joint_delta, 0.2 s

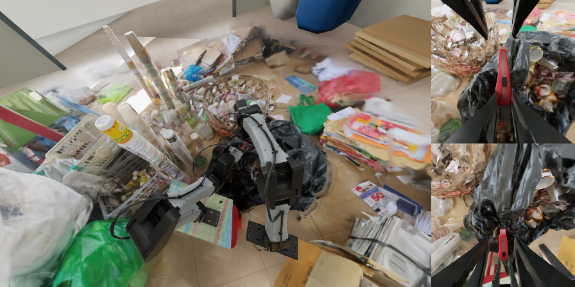R joints 28 123 116 -74 8 48, 408 20 383, 19 -5 -98, -35 -94 -2, 42. L joints -23 73 21 19 -4 1, 319 48 329, 80 -26 -55, -34 -94 -5, 23. Camera 56 0 966, 43 26 -87, 29 -95 -14

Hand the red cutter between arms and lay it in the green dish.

R438453408616546592494 L544370467383520486487
